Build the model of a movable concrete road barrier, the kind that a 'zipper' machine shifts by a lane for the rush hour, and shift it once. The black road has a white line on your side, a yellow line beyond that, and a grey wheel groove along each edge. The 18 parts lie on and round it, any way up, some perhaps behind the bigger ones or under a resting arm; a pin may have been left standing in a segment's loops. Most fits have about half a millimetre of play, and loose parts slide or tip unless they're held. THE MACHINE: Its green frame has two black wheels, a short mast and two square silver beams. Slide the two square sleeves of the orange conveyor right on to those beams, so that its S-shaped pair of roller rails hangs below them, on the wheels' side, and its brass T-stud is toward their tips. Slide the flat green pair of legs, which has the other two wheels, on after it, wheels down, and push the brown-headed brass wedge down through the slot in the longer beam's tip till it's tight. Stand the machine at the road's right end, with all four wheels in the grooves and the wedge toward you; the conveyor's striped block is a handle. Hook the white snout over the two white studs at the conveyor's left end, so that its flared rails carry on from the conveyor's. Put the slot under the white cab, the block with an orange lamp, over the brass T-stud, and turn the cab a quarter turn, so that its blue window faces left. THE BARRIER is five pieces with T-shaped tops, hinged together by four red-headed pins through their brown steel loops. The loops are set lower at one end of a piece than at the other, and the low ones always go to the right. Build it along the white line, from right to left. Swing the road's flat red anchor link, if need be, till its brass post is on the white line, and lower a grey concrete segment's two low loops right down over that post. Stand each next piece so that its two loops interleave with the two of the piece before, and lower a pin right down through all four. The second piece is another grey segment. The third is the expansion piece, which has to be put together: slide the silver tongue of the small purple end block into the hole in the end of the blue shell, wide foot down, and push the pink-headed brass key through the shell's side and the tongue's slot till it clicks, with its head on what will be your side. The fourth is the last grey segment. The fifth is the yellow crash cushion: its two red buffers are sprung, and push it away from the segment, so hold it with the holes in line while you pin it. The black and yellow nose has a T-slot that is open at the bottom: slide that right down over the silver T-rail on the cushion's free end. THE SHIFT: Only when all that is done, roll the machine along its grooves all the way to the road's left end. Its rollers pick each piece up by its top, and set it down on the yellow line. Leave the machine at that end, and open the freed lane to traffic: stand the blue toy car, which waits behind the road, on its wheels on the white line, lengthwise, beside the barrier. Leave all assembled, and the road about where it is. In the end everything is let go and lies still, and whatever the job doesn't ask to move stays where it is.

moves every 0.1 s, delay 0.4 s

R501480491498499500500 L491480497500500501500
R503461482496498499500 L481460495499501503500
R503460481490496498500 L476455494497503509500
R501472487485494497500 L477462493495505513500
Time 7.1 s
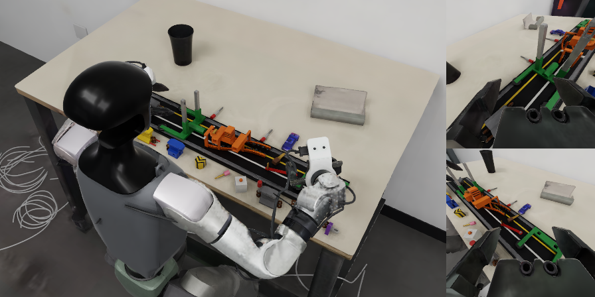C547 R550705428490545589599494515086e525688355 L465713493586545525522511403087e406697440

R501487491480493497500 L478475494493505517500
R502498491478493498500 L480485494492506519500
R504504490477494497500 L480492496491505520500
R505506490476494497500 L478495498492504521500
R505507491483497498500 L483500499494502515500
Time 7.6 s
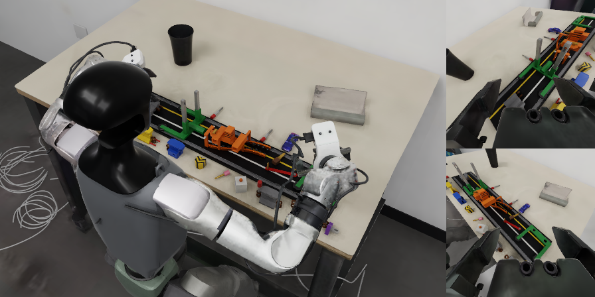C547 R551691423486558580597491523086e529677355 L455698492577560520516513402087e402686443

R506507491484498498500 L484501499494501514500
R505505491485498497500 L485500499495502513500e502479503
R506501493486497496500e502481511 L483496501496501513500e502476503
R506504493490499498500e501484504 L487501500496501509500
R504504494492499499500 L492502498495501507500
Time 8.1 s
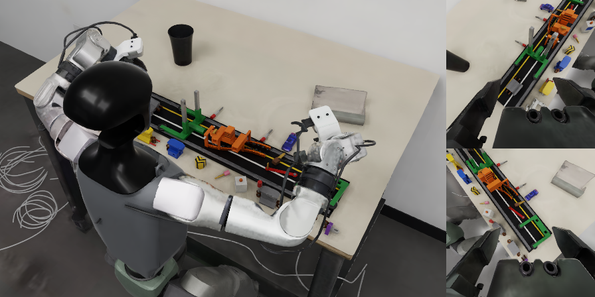C547 R551692420481578560593495535086e532667361 L449695489562578507505506400087e402673448

R501503496492499500500 L492499499497501507500
R503500497491498498500 L490496501498501508500
R505500496491498497500 L489497501497501508500e503483501
R505501496491498498500 L488498501497500509500
R504500497494499498500e499488505 L492502499496500506500
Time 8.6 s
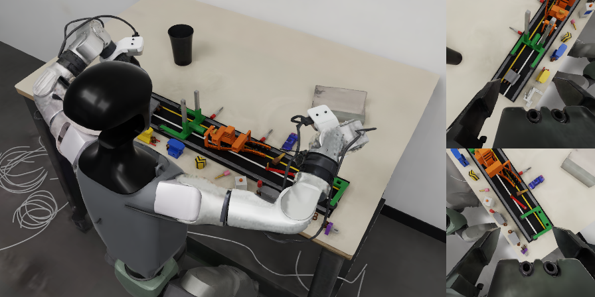C547 R552692419482587547591497541086e533662365 L445693489549587502500503400087e403667449

R503500499497501499500e499489502 L495504499497499503500
R501502498 L497502500
R501502499
R502498499 L500498501
R502498499 L500498501
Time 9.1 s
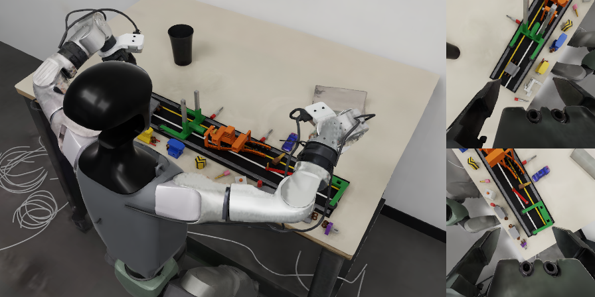C547 R553691418483592537590498545086e533659368 L441693489539592500498501400087e404662449

R501498500 L500498501
R501498501
hold
hold
hold
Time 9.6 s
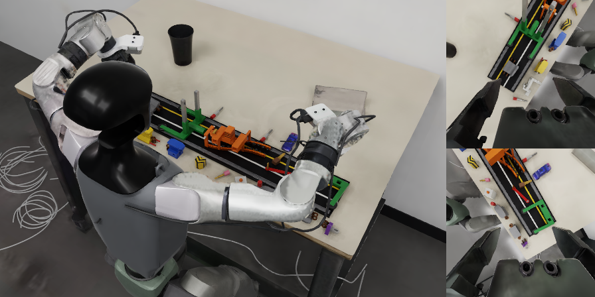C547 R553692417483592536590500544086e533658367 L441693489539592499498500400087e404662449

hold
L511505504503497493488
L522511508507495487488
L529513505509492483483
L533510502510492481489
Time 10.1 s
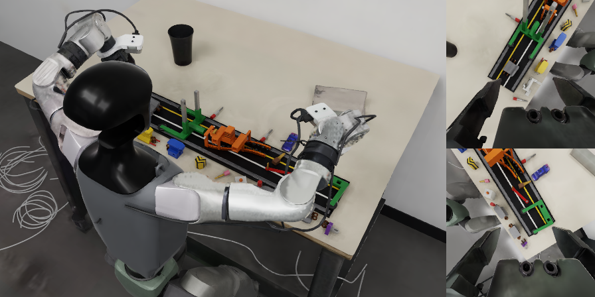C547 R553692417483591537590500543086e533658367 L441693489540592499499500400087e404662449

L533506496509490481476
L533504492509490481481
L531503487509489481481
L531502484510489481490
L531499482511488481486
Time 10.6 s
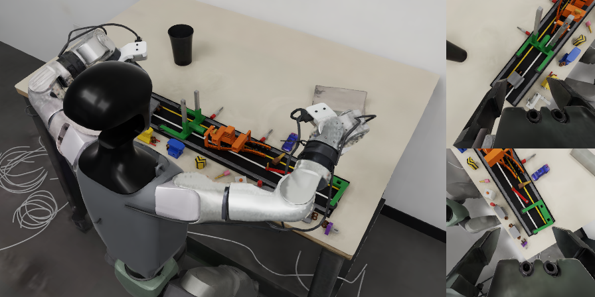C547 R553692417483591537590500543086e533658367 L450700492557581515514509401058e400666446

L531497481511488481490
L528498480510487481490
L526499480510487482494
L522501479510487482500e498524494
L519501480510488484500e501529494
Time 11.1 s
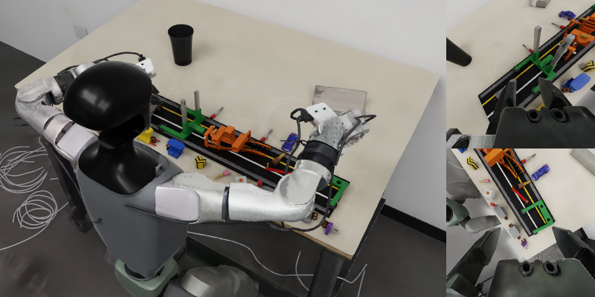C547 R553692417483591537590500543086e533658367 L460705485568563537536515408031e394671441

L512503484507492490500
L510504485506493490500
L507504487507492491500
L507505485506493491500
L506502487507493491500
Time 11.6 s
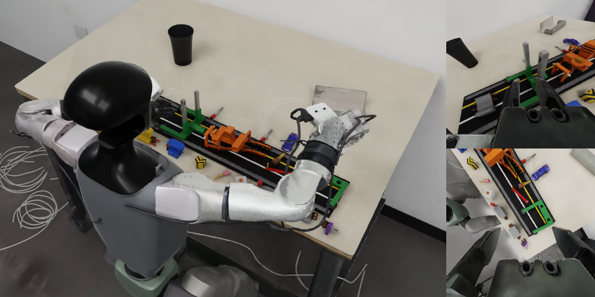C547 R553692417483591537590500543086e533658367 L469707478571540558557514419026e393680438

L505502488506493490500
L505502487506493490500
L503501491505496494500
L503501493506494492500
L502501494507492488500
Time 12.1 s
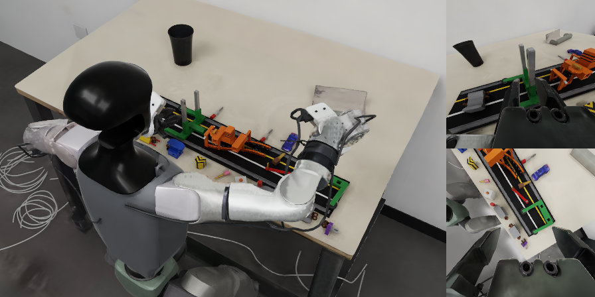C547 R553692417483591537590500543086e533658367 L471708474567526570570511429026e396692434

L503500495507490484500
L502497499508489483500
L502497498506494489500
L501499495504498495500
L501499494
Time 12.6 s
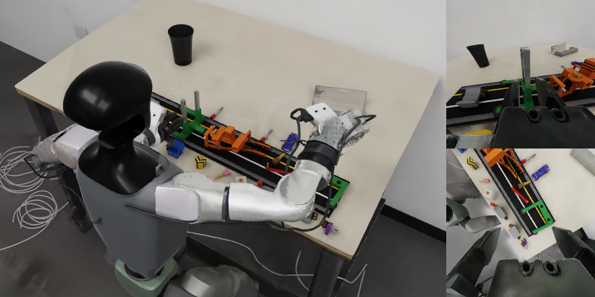C547 R553692417483591537590500543086e533658367 L472709473559510580580505440026e399700429

L502500493
L502500493
L503500492
L503499493
L502498496
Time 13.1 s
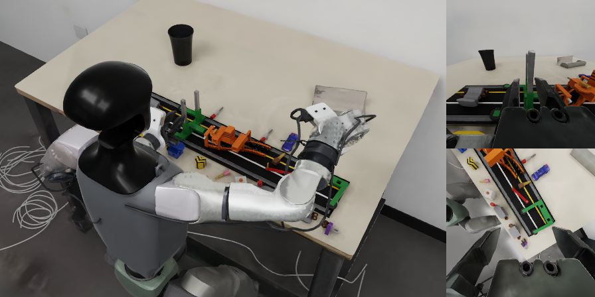C547 R553692417483591537590500543086e533658367 L472708475554500584584501446026e403705426

L501499498
hold
hold
hold
L504499504
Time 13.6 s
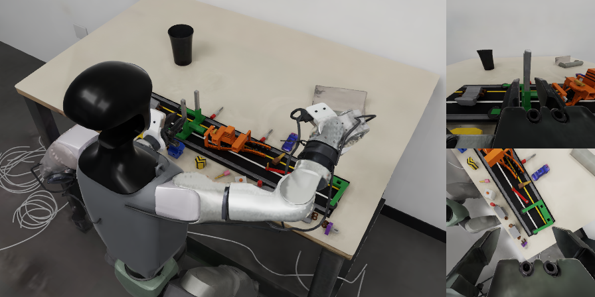C547 R553692417483591537590500543086e533658367 L472708473555499584584500445026e403705426

L507499508
L508500510499500500500
L505503510
L502502508
L502501509
L503501509
L504501510
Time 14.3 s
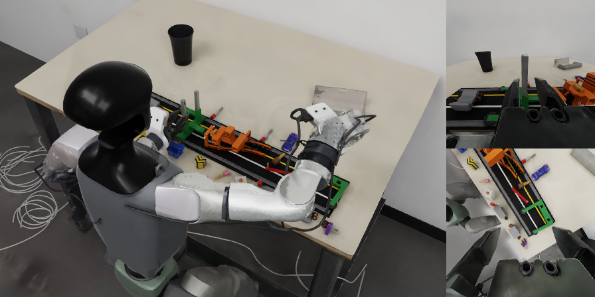C547 R553692417483591537590500543086e533658367 L475707475556498583583500444026e405706427

L503501510
L502501508
L500501506
L500501505
L499500504
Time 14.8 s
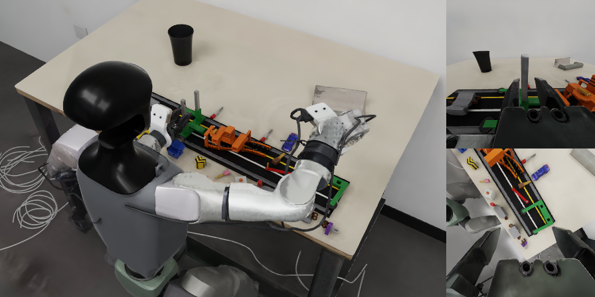C547 R553692417483591537590500543086e533658367 L477707477556499583583500444026e406706428

L499500504499499500475
L499500504499500500475
L500500503500500500488
L500500502500500500491
L499500501500499500491
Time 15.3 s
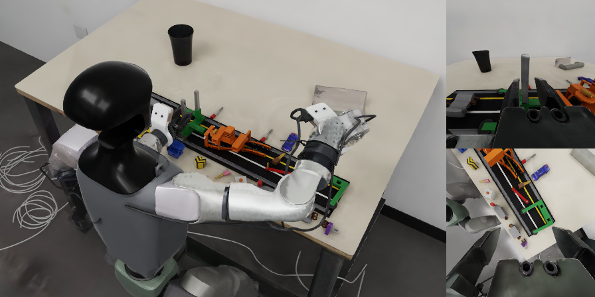C547 R553692417483591537590500543086e533658367 L477707478555499583583500445013e407706429

L500500500500500500491
hold
hold
hold
hold
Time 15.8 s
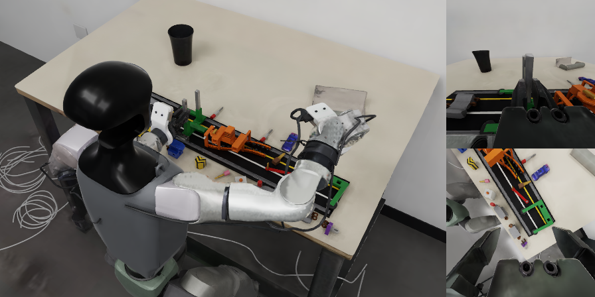C547 R553692417483591537590500543086e533658367 L477707478556499583583500444010e406705429

L499490500500502500491
L499479500500505500491
L498481498501512499491
L499486496501518498491
L497497496501520498491
L497501498501518498491
L497501500501512497491
L498501501501506498491
L499502501
